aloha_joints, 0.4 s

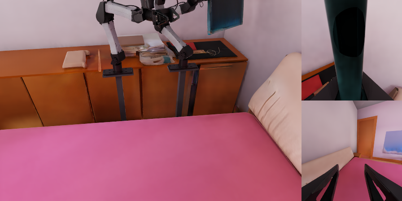R joints 52 75 68 18 27 -4, 322 56 644, 89 41 17, 42 -91 -1, 59. L joints 40 32 54 26 -84 35, -62 398 673, -59 81 7, 79 56 23, 16. Camera 1296 -175 926, -79 10 -61, 14 99 -1
[0.694, 0.559, 0.946, 0.461, -1.473, 0.609, 0.17, 0.903, 1.311, 1.188, 0.310, 0.463, -0.077, 0.60]

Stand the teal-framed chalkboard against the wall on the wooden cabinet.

[1.153, 0.987, 0.833, 0.743, -1.177, 0.561, 0.00, 0.903, 1.311, 1.188, 0.310, 0.463, -0.077, 0.61]
